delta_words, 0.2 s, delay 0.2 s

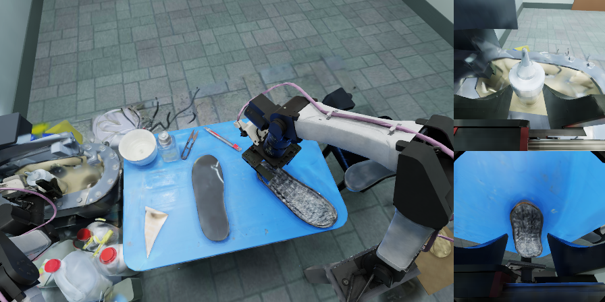R 142 639 278, -6 100 5, 72 1 70, 87. L -626 765 283, -37 15 92, 93 -1 38, 62. Camera 860, 0 88 47, 100 0 0

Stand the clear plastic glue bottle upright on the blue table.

L right 12 up 25 away 3 tipaway 1 cw 1 close 41
